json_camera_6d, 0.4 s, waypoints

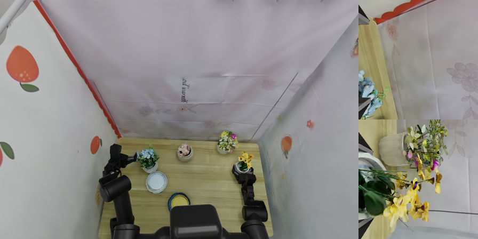R 404 295 1298, -1 -74 67, 100 0 1, 89. L -295 173 1140, 20 -43 88, 97 23 -11, 107. Camera 1329, 1 -49 -87
{"right": {"position": [0.404, 0.295, 1.298], "rotation": [0.005, -0.668, -0.744, 1.000, -0.003, 0.009], "gripper": 0.089}, "left": {"position": [-0.295, 0.173, 1.140], "rotation": [0.159, -0.873, -0.460, 0.967, 0.233, -0.107], "gripper": 0.107}}

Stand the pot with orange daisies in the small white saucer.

{"right": {"position": [0.404, 0.287, 1.269], "rotation": [-0.001, -0.669, -0.743, 1.000, -0.008, 0.005], "gripper": 0.048}, "left": {"position": [-0.295, 0.173, 1.140], "rotation": [0.159, -0.873, -0.460, 0.967, 0.233, -0.107], "gripper": 0.107}}
